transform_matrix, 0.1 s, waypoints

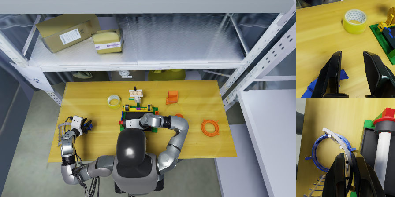R 201 24 168, -9 49 -87, 99 15 -2, 8. L 255 299 176, 79 -33 -51, -37 -93 4, 28. Camera -82 -38 1116, 46 -2 -89, 0 -100 2
right matrix: -0.124 0.988 -0.089 0.201 0.859 0.152 0.489 0.024 0.497 -0.016 -0.867 0.168; gripper: 0.008
left matrix: 0.490 -0.365 0.791 0.255 -0.154 -0.930 -0.334 0.299 0.858 0.042 -0.512 0.176; gripper: 0.028

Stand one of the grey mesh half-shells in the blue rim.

right matrix: -0.055 0.998 -0.027 0.208 0.853 0.061 0.519 0.028 0.520 0.005 -0.854 0.170; gripper: 0.000
left matrix: 0.490 -0.370 0.790 0.255 -0.153 -0.928 -0.340 0.300 0.858 0.045 -0.511 0.176
